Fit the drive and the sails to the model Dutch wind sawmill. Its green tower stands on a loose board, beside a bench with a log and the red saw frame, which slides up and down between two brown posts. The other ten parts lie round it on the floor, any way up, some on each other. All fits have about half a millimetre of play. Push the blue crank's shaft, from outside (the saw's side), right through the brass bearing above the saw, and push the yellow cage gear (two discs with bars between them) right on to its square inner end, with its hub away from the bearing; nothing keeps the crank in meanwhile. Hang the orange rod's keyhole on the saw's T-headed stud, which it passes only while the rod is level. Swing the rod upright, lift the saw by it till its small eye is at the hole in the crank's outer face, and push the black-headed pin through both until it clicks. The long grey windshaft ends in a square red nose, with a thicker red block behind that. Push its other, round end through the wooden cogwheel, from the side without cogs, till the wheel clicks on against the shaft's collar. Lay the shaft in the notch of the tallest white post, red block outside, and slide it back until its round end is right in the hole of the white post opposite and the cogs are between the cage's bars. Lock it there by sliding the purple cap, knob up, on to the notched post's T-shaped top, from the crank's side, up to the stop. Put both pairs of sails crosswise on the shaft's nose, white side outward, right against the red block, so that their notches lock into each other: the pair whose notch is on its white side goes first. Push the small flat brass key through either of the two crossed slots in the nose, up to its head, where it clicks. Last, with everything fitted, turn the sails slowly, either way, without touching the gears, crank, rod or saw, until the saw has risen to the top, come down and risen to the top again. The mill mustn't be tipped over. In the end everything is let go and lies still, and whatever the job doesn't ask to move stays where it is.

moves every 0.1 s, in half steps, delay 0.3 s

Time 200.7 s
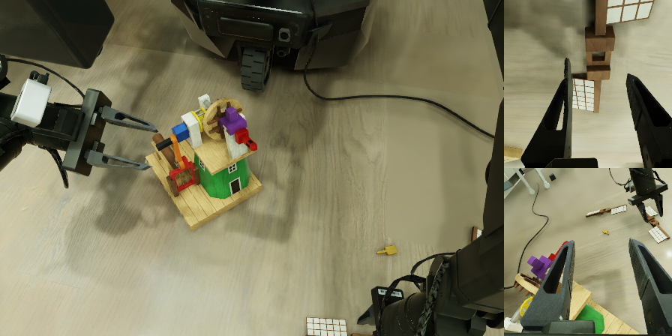C555 R468591321598508481479540411044 L544656278475597501496500400041

L494506500
L496506501
L496508501
L496508501
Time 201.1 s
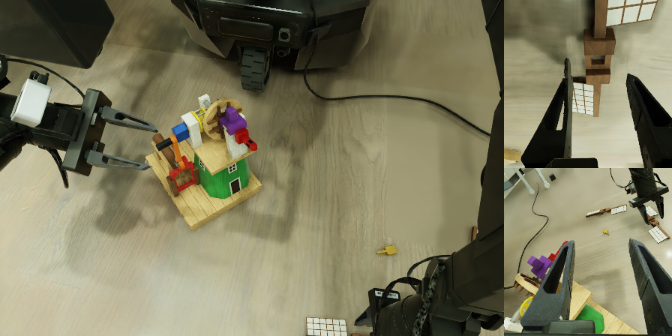C555 R468591321598508481479540411044 L543657278475597501496500400041

L494508501
L494508501
L494508501
L494508501
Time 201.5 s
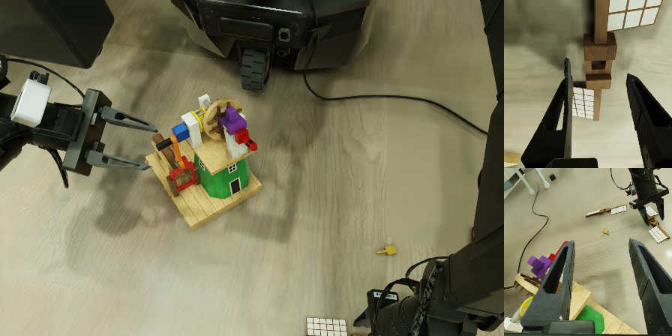C555 R468591321598508481479540411044 L543659278475597501496500400041

L494508501
L496504501498500500460
L498502500498500500460
L498500499500500500474
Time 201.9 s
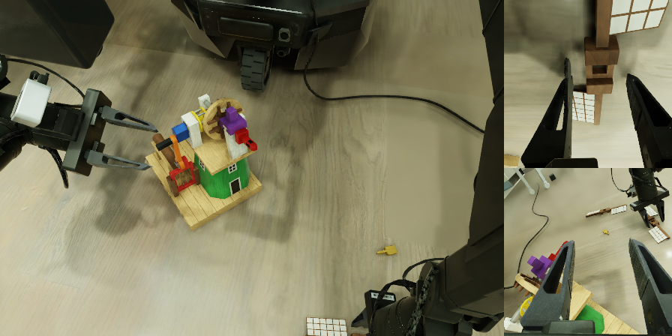C555 R468591321598508481479540411044 L543660278474597501496500400034

L498500500500500500482
L499500502500500500482
L499500502500500500482
hold
